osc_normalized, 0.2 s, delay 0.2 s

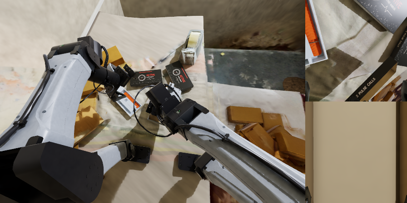R 209 31 94, 36 22 -91, -17 -94 -29, 91. L 275 180 157, 24 -38 -90, 70 -58 43, 97. Camera 64 19 565, 35 12 -93, 13 -99 -8

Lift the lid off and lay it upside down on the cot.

[-0.039, 0.016, -0.116, -0.128, 0.003, -0.004, -0.80, -0.045, 0.062, -0.020, 0.106, 0.077, 0.026, -1.00]
